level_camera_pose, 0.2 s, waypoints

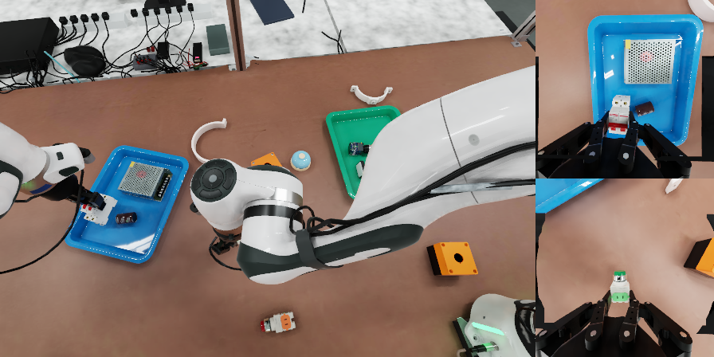R -83 670 142, 1 100 1, 63 -2 78, 39. L -481 639 224, 0 100 -2, 97 0 -24, 39. Camera 723, -1 91 42, 100 1 0
R479668286501600501563498578039 L380660306500600498597500476039

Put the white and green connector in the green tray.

R500663301501600500554499584000 L379665308500600499597500476000
